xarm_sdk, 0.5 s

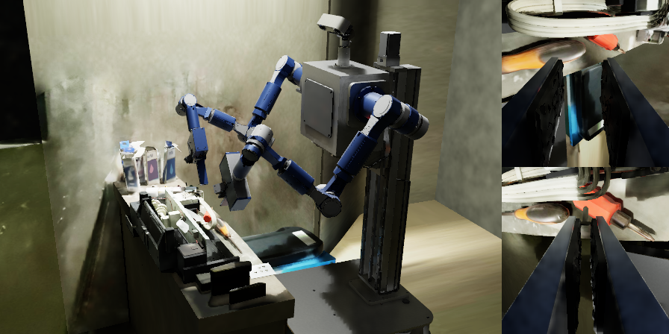R 476 -93 122, 1 57 -82, -7 -82 -57, 4. L 470 129 141, 5 -69 -72, -2 -72 69, 19. Camera 940 1678 841, -32 -88 -34, -94 34 0
right.set_servo_cartesian([476.0, -93.5, 122.1, -145.1, 1.9, -3.5])
right.set_gripper_position(43)
left.set_servo_cartesian([470.2, 129.1, 141.5, 136.1, -2.7, 1.4])
left.set_gripper_position(192)

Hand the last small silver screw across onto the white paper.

right.set_servo_cartesian([434.4, 6.7, 129.2, -126.9, 0.5, 0.0])
right.set_gripper_position(5)
left.set_servo_cartesian([466.6, 40.3, 145.5, 124.1, 0.1, 0.3])
left.set_gripper_position(195)
